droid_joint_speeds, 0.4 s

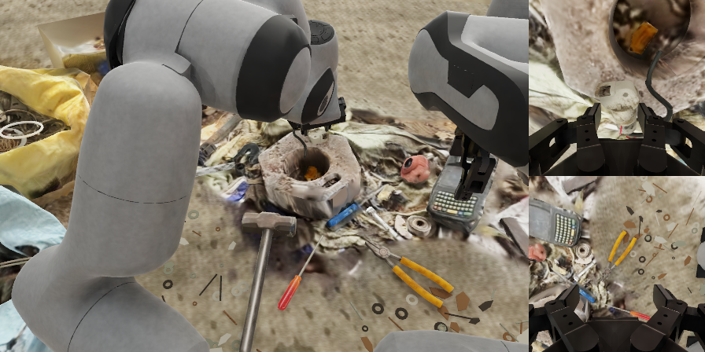R joints 1 -40 -1 -153 -1 113 45, 337 -211 313, 2 -1 -100, -100 0 -2, 85. L joints -25 29 8 -117 -3 163 99, 646 28 96, 31 -4 -95, -32 93 -15, 43. Camera -196 -8 850, 66 12 -74, 18 -98 0

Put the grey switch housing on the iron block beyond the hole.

[0.00, 0.00, 0.00, 0.00, 0.00, 0.00, 0.00, 0.00, -0.16, 0.06, 0.13, 0.14, 0.15, -0.22, -0.15, 0.34]
